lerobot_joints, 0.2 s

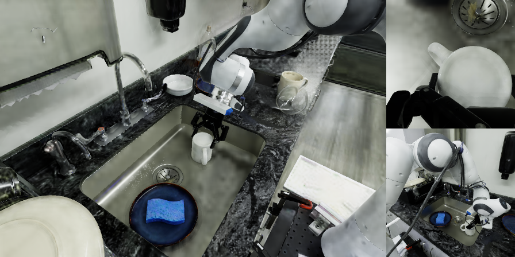R joints -17 37 -4 -113 45 127 36, 539 -98 75, 2 55 -84, 100 -5 -1, 87. Camera 204 447 693, 43 -62 -65, -79 -61 5
{"j1.pos": -17.4, "j2.pos": 37.0, "j3.pos": -4.5, "j4.pos": -112.8, "j5.pos": 44.8, "j6.pos": 126.8, "j7.pos": 36.3, "grip.pos": 100}

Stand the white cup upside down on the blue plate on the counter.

{"j1.pos": -16.6, "j2.pos": 37.2, "j3.pos": -4.1, "j4.pos": -114.3, "j5.pos": 45.5, "j6.pos": 130.0, "j7.pos": 35.6, "grip.pos": 100}
